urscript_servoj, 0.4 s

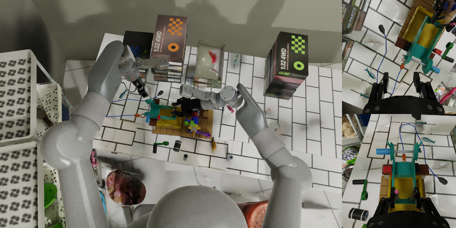R joints 65 23 -70 -57 36 15 58, 540 26 145, 6 81 -58, 100 -7 0, 33. L joints -107 14 129 -42 -59 34 -71, 593 159 216, 8 -22 -97, -94 -35 0, 45. Camera 68 54 1236, 38 -1 -93, 2 -100 2
servoj([1.1330, 0.4071, -1.2162, -0.9894, 0.6217, 0.2703, 1.0178]) # right
rq_move(135) # right
servoj([-1.8618, 0.2417, 2.2439, -0.7309, -1.0338, 0.6014, -1.2352]) # left
rq_move(89) # left

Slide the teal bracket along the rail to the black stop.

servoj([1.1442, 0.3865, -1.2189, -0.9449, 0.6189, 0.2546, 1.0363]) # right
rq_move(181) # right
rq_move(88) # left
